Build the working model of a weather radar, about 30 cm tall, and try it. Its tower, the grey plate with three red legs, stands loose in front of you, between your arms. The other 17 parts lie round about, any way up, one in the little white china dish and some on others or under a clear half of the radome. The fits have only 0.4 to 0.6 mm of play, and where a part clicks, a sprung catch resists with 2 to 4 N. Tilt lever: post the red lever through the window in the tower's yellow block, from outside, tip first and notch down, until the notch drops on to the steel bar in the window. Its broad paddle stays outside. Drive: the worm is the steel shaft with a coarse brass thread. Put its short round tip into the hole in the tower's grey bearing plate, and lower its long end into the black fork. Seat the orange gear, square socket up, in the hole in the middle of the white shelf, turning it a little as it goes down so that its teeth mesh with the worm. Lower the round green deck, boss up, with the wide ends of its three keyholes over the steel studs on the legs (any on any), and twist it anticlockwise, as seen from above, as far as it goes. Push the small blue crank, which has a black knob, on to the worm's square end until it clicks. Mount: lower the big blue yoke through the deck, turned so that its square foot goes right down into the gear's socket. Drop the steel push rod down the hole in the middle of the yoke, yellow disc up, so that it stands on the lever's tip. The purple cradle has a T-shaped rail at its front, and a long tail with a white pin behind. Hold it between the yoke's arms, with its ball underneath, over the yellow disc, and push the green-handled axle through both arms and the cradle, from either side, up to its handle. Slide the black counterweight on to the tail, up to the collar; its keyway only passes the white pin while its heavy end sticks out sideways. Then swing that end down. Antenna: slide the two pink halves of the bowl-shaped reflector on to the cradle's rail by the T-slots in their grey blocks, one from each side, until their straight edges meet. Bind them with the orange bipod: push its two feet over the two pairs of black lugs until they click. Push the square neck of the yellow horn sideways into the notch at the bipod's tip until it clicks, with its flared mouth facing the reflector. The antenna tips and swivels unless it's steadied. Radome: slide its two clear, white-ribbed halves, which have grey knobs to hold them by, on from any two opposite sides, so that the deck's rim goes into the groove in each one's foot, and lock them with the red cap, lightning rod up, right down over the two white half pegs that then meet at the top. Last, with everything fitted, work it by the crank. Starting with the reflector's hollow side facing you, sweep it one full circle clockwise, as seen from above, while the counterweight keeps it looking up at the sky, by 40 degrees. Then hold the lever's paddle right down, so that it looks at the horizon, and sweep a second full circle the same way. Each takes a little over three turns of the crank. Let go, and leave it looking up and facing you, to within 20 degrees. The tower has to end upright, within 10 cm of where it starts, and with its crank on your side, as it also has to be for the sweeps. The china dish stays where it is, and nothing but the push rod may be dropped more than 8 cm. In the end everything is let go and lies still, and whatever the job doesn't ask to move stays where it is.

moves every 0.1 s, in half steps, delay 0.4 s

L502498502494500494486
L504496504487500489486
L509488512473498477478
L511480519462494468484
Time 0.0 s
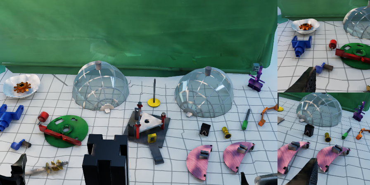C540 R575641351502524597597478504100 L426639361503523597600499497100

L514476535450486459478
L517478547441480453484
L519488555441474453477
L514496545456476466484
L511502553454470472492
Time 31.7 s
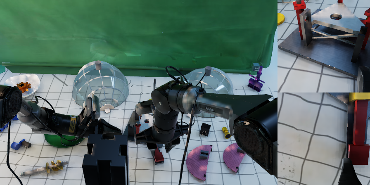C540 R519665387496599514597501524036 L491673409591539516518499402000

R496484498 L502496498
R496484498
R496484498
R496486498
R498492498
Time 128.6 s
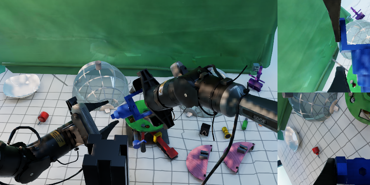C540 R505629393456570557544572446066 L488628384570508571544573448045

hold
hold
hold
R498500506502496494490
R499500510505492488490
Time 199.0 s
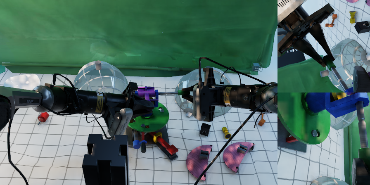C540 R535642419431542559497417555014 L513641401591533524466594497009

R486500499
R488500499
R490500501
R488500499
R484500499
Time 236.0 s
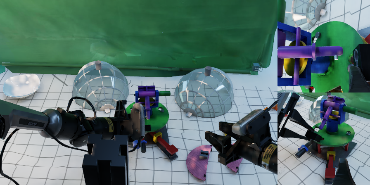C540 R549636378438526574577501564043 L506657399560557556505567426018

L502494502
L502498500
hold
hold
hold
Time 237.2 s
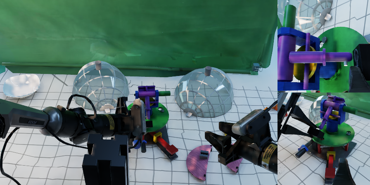C540 R549636378438526574577501564043 L507655400562555556506567426018

L495492510500500500490
L493492510
L493492510
L497488512496500498490
L497486512492500496490
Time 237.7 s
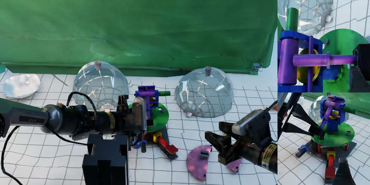C540 R549636378438526574577501564043 L508654401563556555506567426018

L495486514490498497490
L495488512490498497490
L493488514490498497490
L493486518490498497490
L491484523494496496490
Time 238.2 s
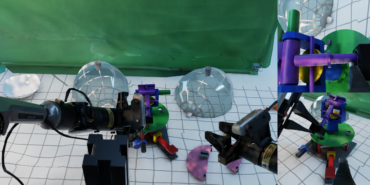C540 R549636378438526574577501564043 L508653402564557552504565424018

L491482527498494496490
L492478529502494496490
L490476533502492496490
L490474535504492498490
L488474537504492498490
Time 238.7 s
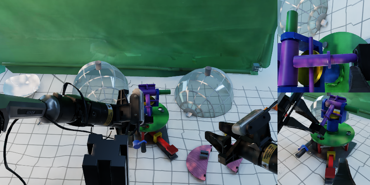C540 R549636378438526574577501564043 L508652402567559545502559419018

L488478535504490498490
L487486525504492498490
L487488525504490498490
L489488525504490500490
L487488525502490500490
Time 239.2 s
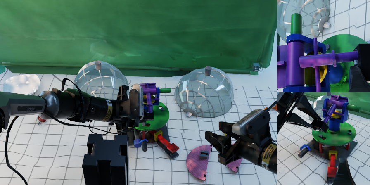C540 R549636378438526574577501564043 L508650404568559544502558419018

L489488523502490498490
L489488521504492498490
L491490519504492500490
L491492515504494500490
L493496510
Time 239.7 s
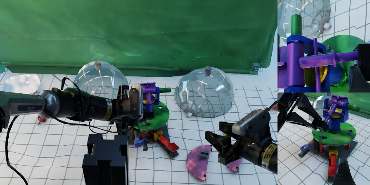C540 R549636378438526574577501564043 L508650404568559544502558419018

L494498506
L496500502
hold
hold
hold
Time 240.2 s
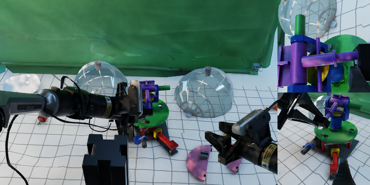C540 R549636378438526574577501564043 L507649406568557546505559420018

hold
L502502496
L506504494
L508506492500496500490
L509508489
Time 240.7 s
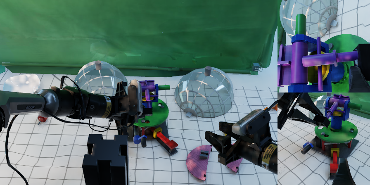C540 R549636378438526574577501564043 L507649406567557547505560420018

L509510487500496500490
L509510487500498502490
L509512489498498504490
L509512489498500506490
L509512489496500506490
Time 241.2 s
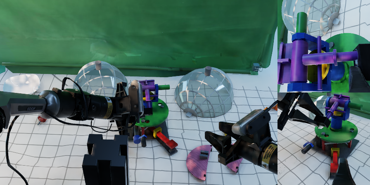C540 R549636378438526574577501564043 L507649407566557550508560421018

L511512489498500506490
L511514489498500506490
L511514487498502506490
L513512487496504504490
L513512487496506504490
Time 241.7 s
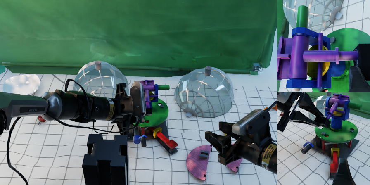C540 R549636378438526574577501564043 L507650408561558553511561421018

L511512487498504504490
L511512487
L510510491
L506506496
L506504498498506498490
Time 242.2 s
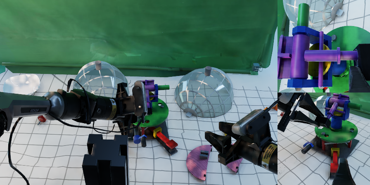C540 R549636378438526574577501564043 L507650408559560554511561421018

L506504496498508496490
L506504496498506498490
L506502496
L506500496
L506500496
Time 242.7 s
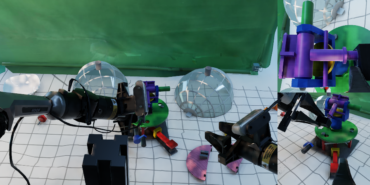C540 R549636378438526574577501564043 L507650409558560555510561422018

L506502496
L506504494
L506504494
L506504494
L506504494
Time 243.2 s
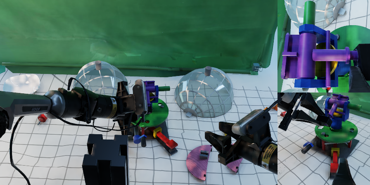C540 R549636378438526574577501564043 L507650409559560555510562422018

L504504494
L504504492
L504504494
L502504496
L502504496
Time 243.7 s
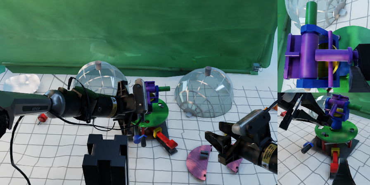C540 R549636378438526574577501564043 L507650410559560554510561422018

L502504496
hold
hold
L498500500
L496500502502500502490
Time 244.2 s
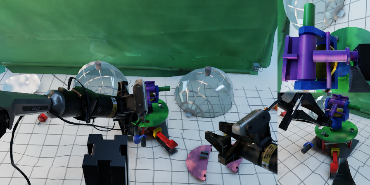C540 R549636378438526574577501564043 L507650409560560554510561421018

L498498504
L498494504
L498494506
L498490508502498498490
L501488510
L501486510504500498490
L501488510
L499488512502500496490
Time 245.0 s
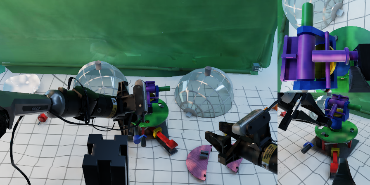C540 R549636378438526574577501564043 L507650409559560553509561421018

L499490512
L501490512
L500490508
L500492506
L500492506
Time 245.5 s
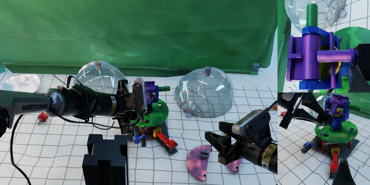C540 R549636378438526574577501564043 L507649410560559553509561422018

L500492506
L500494506
L498494504
L498496504
L498496504
L498496502
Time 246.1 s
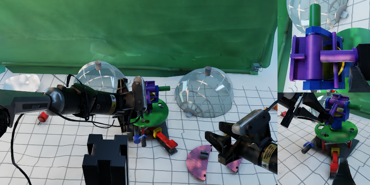C540 R549636378438526574577501564043 L507649411561559553510561421018

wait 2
L502500500500506494490
L502502500499510488490
L502504500501520478490
L504504500502526468490
L506504500504532462490
L506502500504532458490
L506502500504530460490
L504500498504526464490
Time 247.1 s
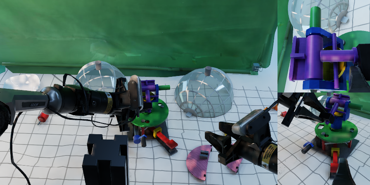C540 R549636378438526574577501564043 L507649412568554549509561421018

L504498498503518476490
L504496496501508486490
L504496496500504492490
L504496496
L504496498
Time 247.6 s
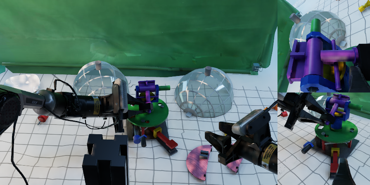C540 R549636378438526574577501564043 L507650413589532534508561421018

L502496496
L502496498
hold
hold
L500500498500500500514
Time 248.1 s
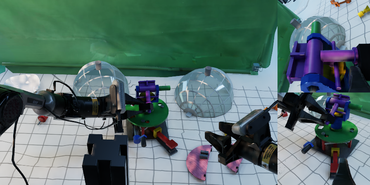C540 R549636378438526574577501564043 L508650413590530532508561421018

L500500498500500500510
L500500498500500500506
hold
hold
hold
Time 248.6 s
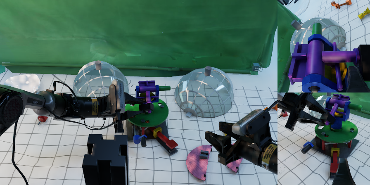C540 R549636378438526574577501564043 L508650413590529532509560421024

L494500496
L490500493
L471494488
L457490482
L445486479
L440490473
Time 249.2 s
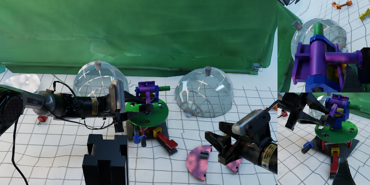C540 R549636378438526574577501564043 L508649412590528532509560421028

L452496473
L463502474496502504500
L479506481496502504500
L491510486496502504500
L497512488
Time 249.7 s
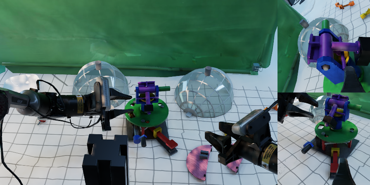C540 R549636378438526574577501564043 L497644410590527534511561422028

L499512490
L499512490
L499512490
L500510492
L500508496
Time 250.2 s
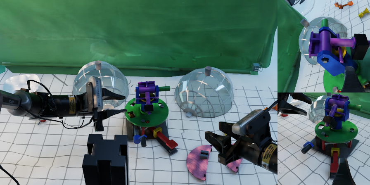C540 R549636378438526574577501564043 L495644409590527534511561422028

L500504498
hold
hold
hold
hold
